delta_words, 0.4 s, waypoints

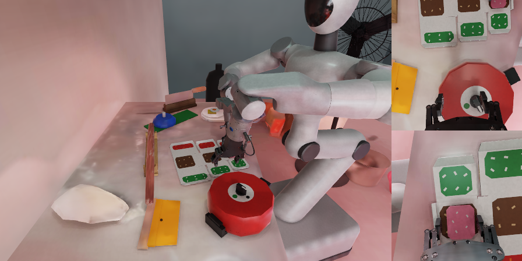R 166 619 880, 9 93 -34, -97 1 -23, 61. L 94 453 584, -11 94 33, 97 2 25, 64. Camera 646, 0 51 86, 100 1 0

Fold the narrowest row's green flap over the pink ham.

R left 8 up 27 away 15 tipnear 1 ccw 9 tipleft 5 open 1 L right 15 down 17 away 27 tipnear 2 cw 12 tipleft 5 close 16
